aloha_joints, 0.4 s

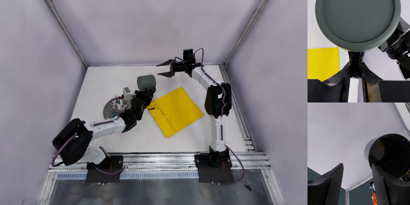R joints 14 130 112 -15 -65 96, 484 -13 236, 13 97 -22, -62 -10 -78, 45. L joints -46 85 38 37 -33 -77, 353 38 194, 97 -21 -14, 7 -32 95, 15. Camera -110 14 855, 51 1 -86, -1 -100 -2
[-0.802, 1.477, 0.667, 0.645, -0.584, -1.351, 0.17, 0.238, 2.272, 1.948, -0.258, -1.137, 1.674, 0.51]

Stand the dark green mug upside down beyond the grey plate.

[-0.692, 1.384, 0.666, 0.603, -0.459, -1.252, 0.00, 0.117, 2.271, 1.968, -0.550, -1.247, 1.392, 0.50]
